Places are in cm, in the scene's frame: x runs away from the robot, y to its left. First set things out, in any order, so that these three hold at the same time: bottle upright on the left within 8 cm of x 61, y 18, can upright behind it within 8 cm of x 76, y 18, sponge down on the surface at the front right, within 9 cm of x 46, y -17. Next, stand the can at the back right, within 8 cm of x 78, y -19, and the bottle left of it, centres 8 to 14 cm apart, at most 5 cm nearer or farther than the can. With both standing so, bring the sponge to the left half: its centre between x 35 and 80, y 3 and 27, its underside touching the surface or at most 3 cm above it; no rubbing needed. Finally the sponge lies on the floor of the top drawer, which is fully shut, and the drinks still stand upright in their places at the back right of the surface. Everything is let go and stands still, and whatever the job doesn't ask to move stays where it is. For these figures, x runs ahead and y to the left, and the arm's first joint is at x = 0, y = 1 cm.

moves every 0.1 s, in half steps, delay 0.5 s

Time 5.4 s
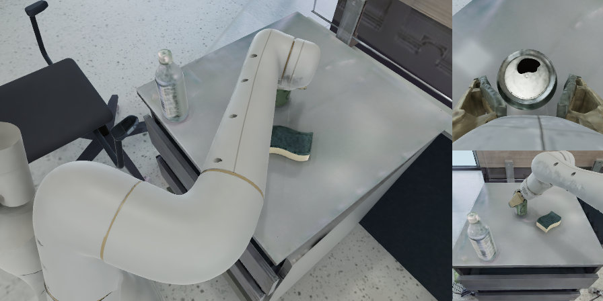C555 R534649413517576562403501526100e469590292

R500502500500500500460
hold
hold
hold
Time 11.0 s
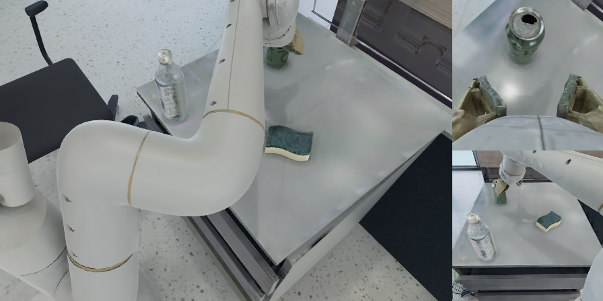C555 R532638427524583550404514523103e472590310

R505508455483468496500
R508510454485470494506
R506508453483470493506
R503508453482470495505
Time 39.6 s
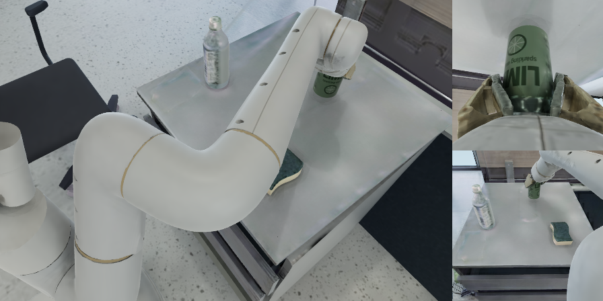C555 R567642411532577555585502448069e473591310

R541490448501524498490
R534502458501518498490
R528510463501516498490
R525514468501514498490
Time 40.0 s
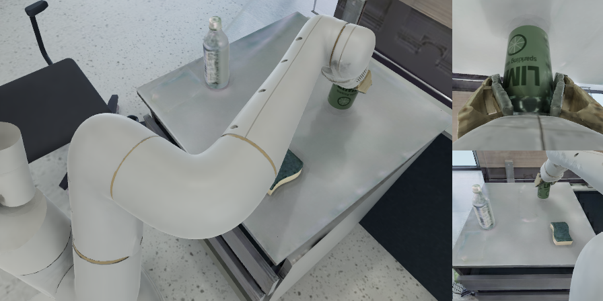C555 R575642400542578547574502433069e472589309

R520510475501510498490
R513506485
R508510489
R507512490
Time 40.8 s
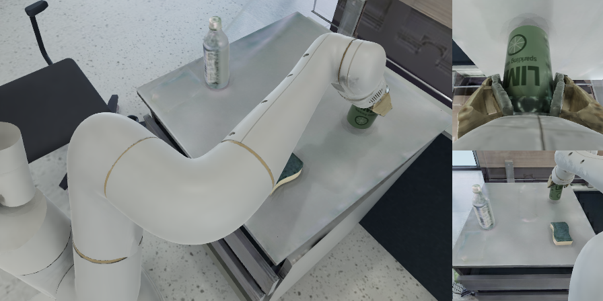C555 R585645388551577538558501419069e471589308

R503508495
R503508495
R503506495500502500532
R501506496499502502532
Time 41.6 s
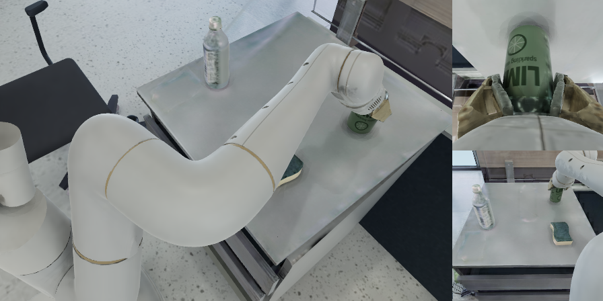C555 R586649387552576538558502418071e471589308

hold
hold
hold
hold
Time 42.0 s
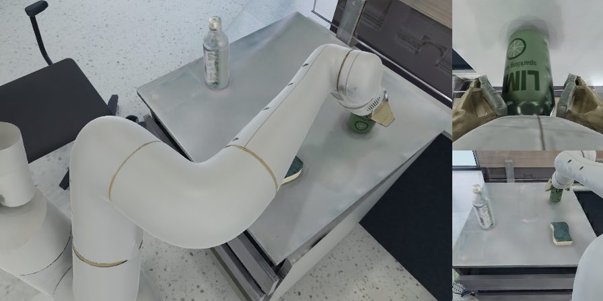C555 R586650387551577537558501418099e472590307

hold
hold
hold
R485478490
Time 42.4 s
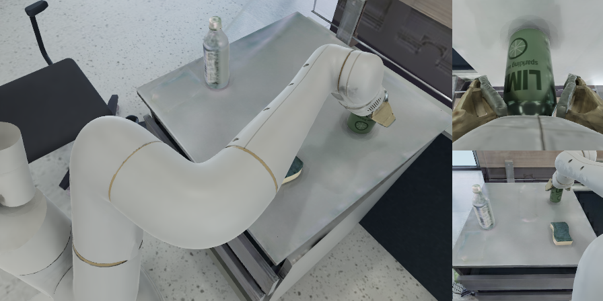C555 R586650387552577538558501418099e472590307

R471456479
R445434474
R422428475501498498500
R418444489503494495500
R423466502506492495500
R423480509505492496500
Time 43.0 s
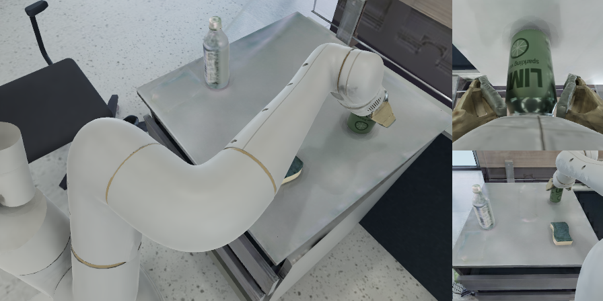C555 R584647385552577537557501418099e470589305

R449484506504494498500
R449488506505494496507
R435492508503494495507
R423488509503492495500
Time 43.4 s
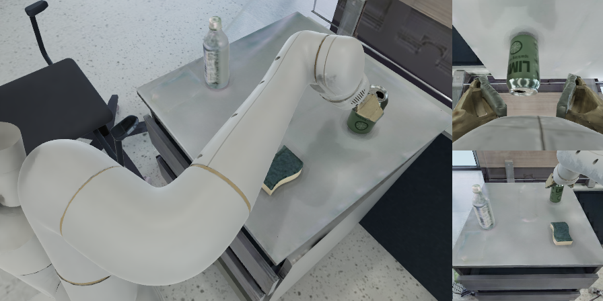C555 R571637381552576538558501419099e462585294

R448490508502494497500
R450490509504494498500
R435492513504494498500
R425490513503492495500
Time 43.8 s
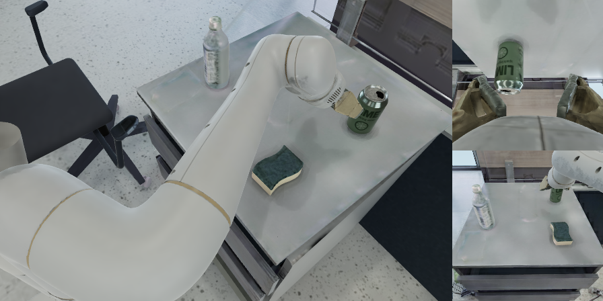C555 R559635382552574542561502421104e457583285

R451492507503494495500
R451492510502494497506
R438492515502494497506
R426490522505492496500
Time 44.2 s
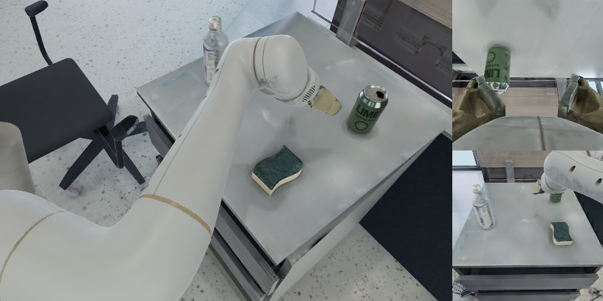C555 R547634383552572546564502423106e452583278

R452494513502494497500
R452494516502494497500
R439494521503494495500
R427492527503492495500
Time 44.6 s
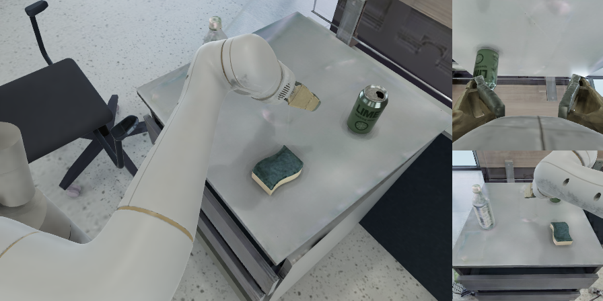C555 R536633386552570549567502426110e448583273

R451494517502494497500
R455494519502494497506
R443494526502494497506
R430494534503492495500
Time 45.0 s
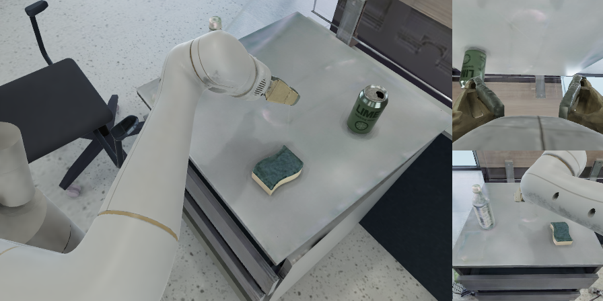C555 R525632389552567553570502429111e446584269

R453496521502494497500
R455496522502494497500
R445494530504494498500
R432494538502492497500
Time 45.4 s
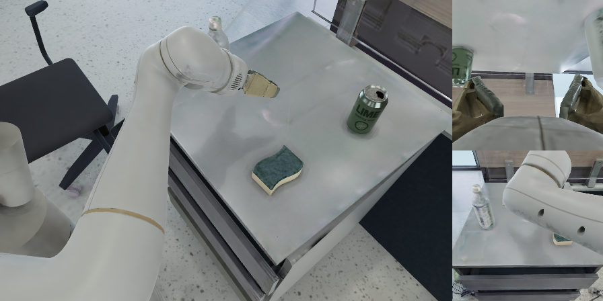C555 R514630394551565556573502431115e444584267

R457496523502494497500
R458498522502494497507
R458496522502496497507
R454496524502494497500
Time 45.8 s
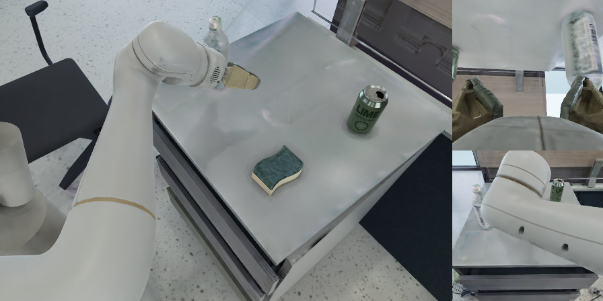C555 R503629399551562560575502434117e443584267

R465498519
R470498515501496498500
R483498510
R487500508
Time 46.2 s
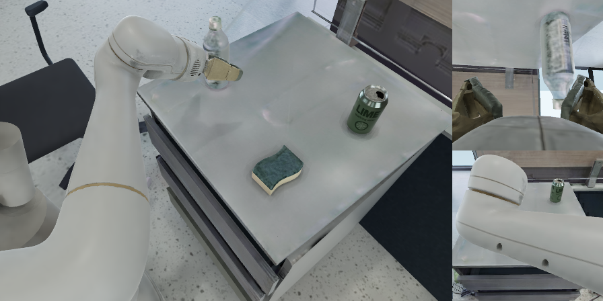C555 R494628404550560563578502437121e444584268

R484500509
R483498510501498498500
R487500508
R488502506
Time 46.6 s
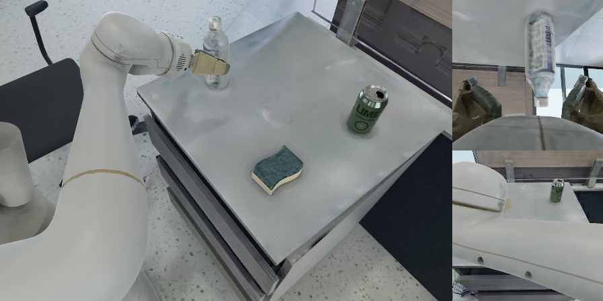C555 R487628408549559565579502439123e444584270

R488502506
R490502508498498499500
R490502508
R494502505e493498503
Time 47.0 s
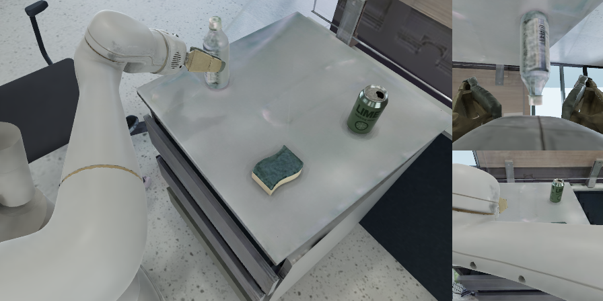C555 R485627409549558565579501439123e445584271

R495502504e492498501
hold
hold
hold
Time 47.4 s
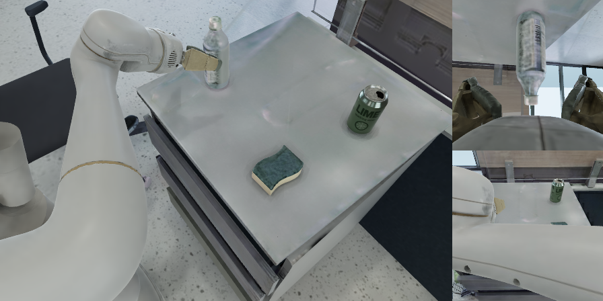C555 R483627410549558566580501440123e445584271

hold
R513514516
R526528533
R535544544500498500500
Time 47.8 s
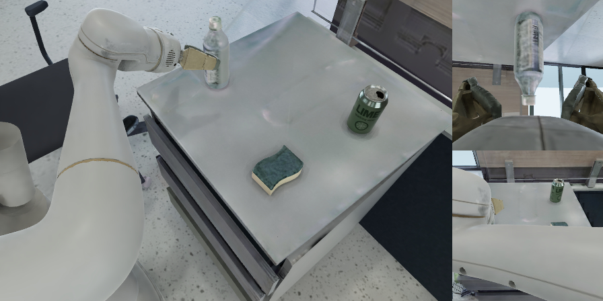C555 R482627411549558566580501440123e444583272

R534548549
R528544540
R525538534499500502487
R521530532499500502487
R519526528499500502493
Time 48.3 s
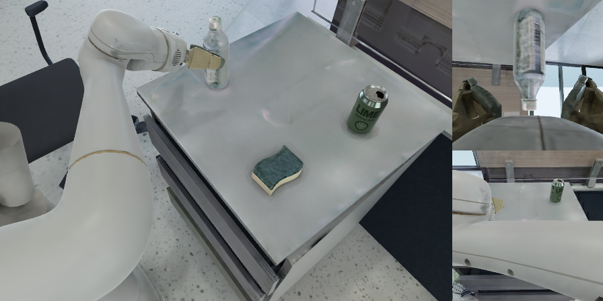C555 R485630415549557566580501440123e446583276

R514522522
R511518515
R508514513499500502489
R508510513500500500489
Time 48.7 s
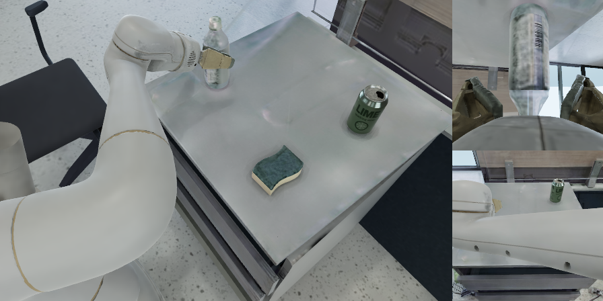C555 R491637423548557567581501441115e451582284

R506510512500500500494
R504510508
R504508508
R506506509
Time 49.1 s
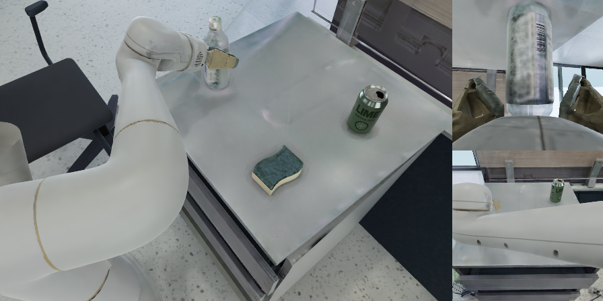C555 R494641427548557566581501441109e454582289

R506506509
R503506507
R500504503500500500460
R499502502500500500460
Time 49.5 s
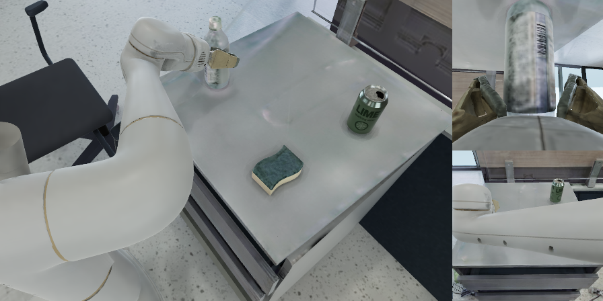C555 R495643428548557566581501441101e455583291

R500502500500500500460
R500502500500500500460
R500502500500500500460
R500502500500500500460
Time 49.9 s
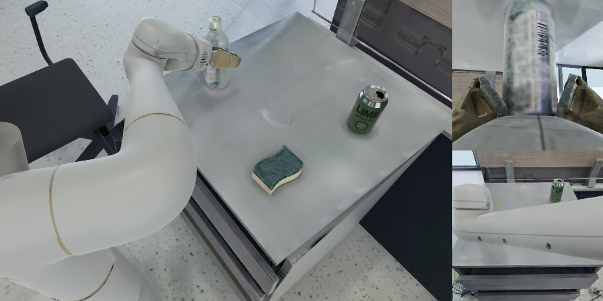C555 R496643430548557566581501441094e456583293

hold
hold
hold
hold
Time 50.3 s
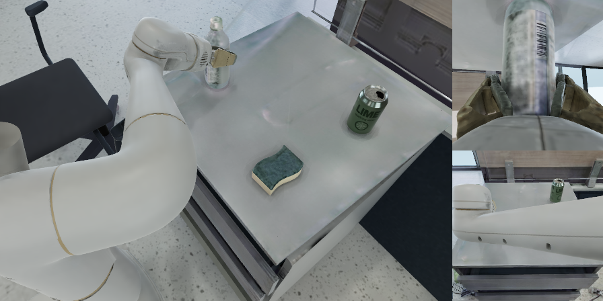C555 R496643430548557567581501441071e456583293

R507474497
R516446494
R542446488501504498490
R564468482
R575484477502506501490
R552490485502506501490
R550494484500506500490
R561494482
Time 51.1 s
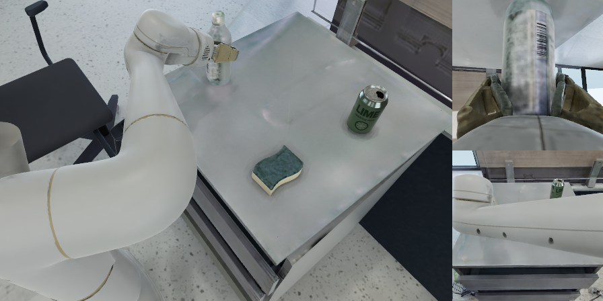C555 R499638429548558566581501441071e456583292

R578496476500506500490
R556496483502506501490
R553498483502506501490
R564496482500506500490
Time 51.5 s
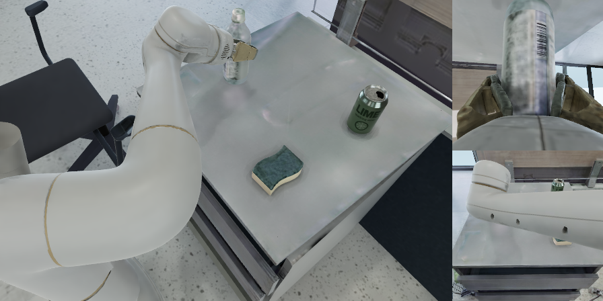C555 R510636426550558565579501439071e456583290

R577498478500506500490
R555498485
R554498482500506500490
R564494482501506498490
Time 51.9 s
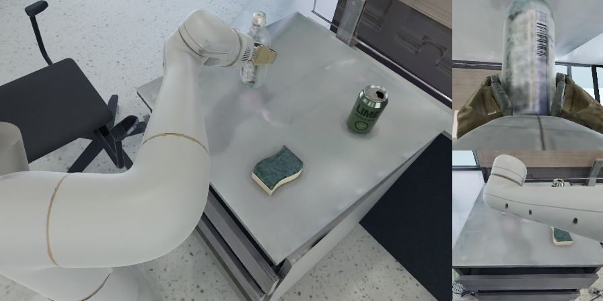C555 R522636422551558563577501437071e457583290

R575496477501506498490
R554498482
R556498483500506500490
R564496482500506500490
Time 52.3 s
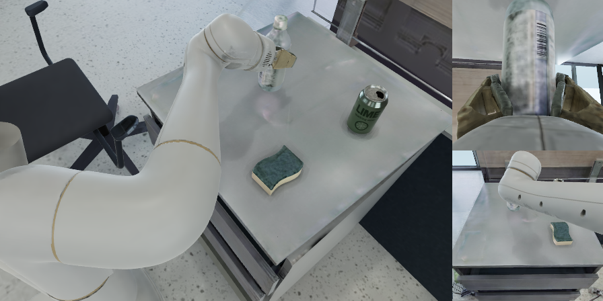C555 R533636419553558562575501434071e458583291

R576498475500506500490
R556498483
R548508484502506501490
R546514486
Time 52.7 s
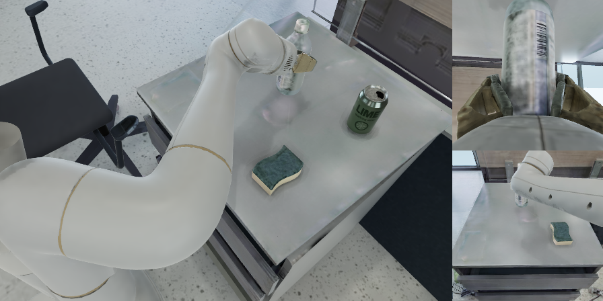C555 R545635416555557560573500432071e460584293

R546516483
R538510488500504500490
R529506491
R516510494
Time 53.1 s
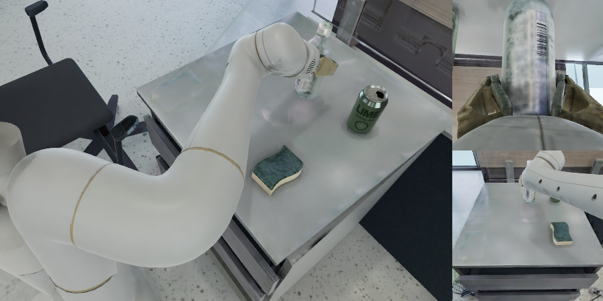C555 R557636412557558559571501430071e463585295

R509512494
R505514496
R505510496
R504508498
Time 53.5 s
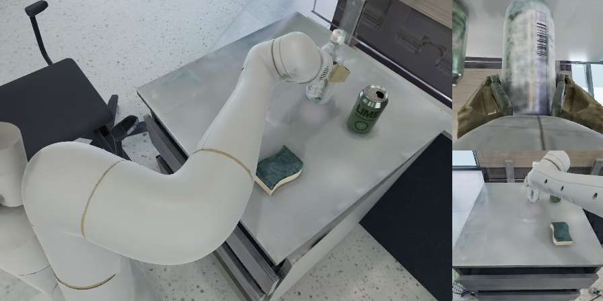C555 R564639410558558558570501429071e465586297

R504506498
R504508498
R504508498
R504504498
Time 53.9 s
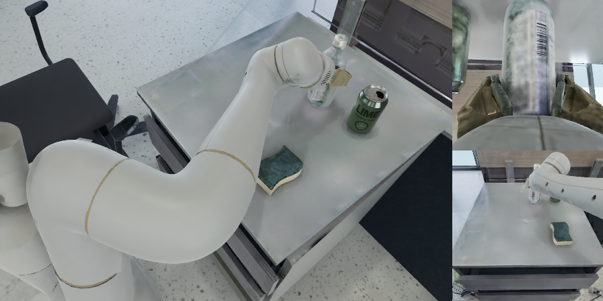C555 R565641410558558558570501428071e466587298

R502504497498500499528
R502504497498500499528
R501502498500500500523
R503498500500500500505
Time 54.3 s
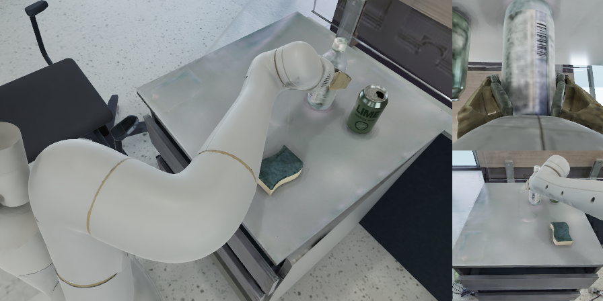C555 R566643410558558558570501428071e466587298

hold
hold
hold
hold
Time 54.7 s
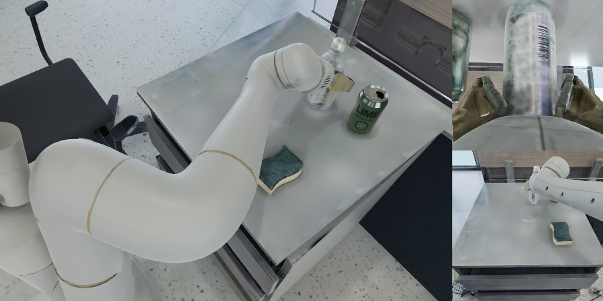C555 R566644409558558557570501428095e466587298

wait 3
R483484483
R467466467
R456454455503502500500
R454458451
R452462450502502501500
R450474446508508510500
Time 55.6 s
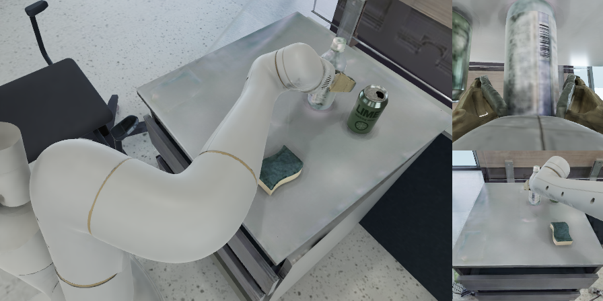C555 R566644409558558557570501429098e466587297

R449484444512512518500
R456490447510510517500
R458494449510512517500
R454500443513514519500
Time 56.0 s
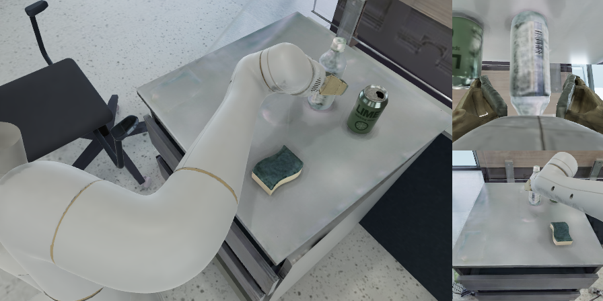C555 R557638401558558557569502428098e459584288

R458500449512512518500
R459500447510512517500
R453502445512512518500
R456500447510512517500
